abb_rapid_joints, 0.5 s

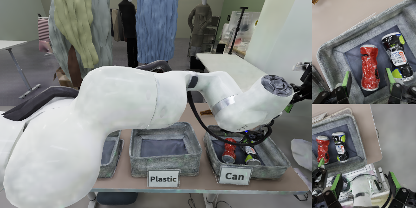R joints 5 -35 -16 -135 -13 100 13, 357 -526 268, -2 -6 -100, -27 -96 7, 87. L joints -60 46 -11 -63 30 125 -53, 380 -345 120, 39 -19 -90, -44 -90 0, 66. Camera -51 8 572, 83 -2 -56, -1 -100 3
T_ROB_R: MoveAbsJ [5.2,-34.6,-16.4,-135.0,-13.2,100.3,12.8], vmax, fine, tool0;
T_ROB_R: g_MoveTo 86.8;
T_ROB_L: MoveAbsJ [-59.9,46.3,-11.1,-62.8,29.7,125.2,-53.2], vmax, fine, tool0;
T_ROB_L: g_MoveTo 66.2;

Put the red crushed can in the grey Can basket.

T_ROB_R: g_MoveTo 86.5;
T_ROB_L: MoveAbsJ [-58.7,39.1,-11.7,-68.5,28.2,123.6,-52.1], vmax, fine, tool0;
T_ROB_L: g_MoveTo 86.3;
